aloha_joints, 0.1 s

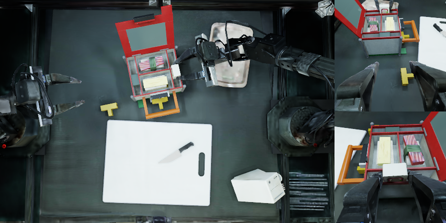R joints -45 8 39 97 49 -133, 171 -58 113, -19 89 -42, 98 21 0, 36. L joints 42 -54 72 111 -29 -98, 95 223 176, 19 -88 -43, -98 -20 0, 48. Camera -4 -6 856, 7 -2 -100, 0 -100 2
[0.734, -0.938, 1.250, 1.934, -0.502, -1.717, 0.76, -0.784, 0.148, 0.683, 1.701, 0.857, -2.319, 0.58]

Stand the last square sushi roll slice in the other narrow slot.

[0.734, -0.938, 1.250, 1.934, -0.502, -1.717, 0.78, -0.787, 0.146, 0.685, 1.704, 0.855, -2.320, 0.45]
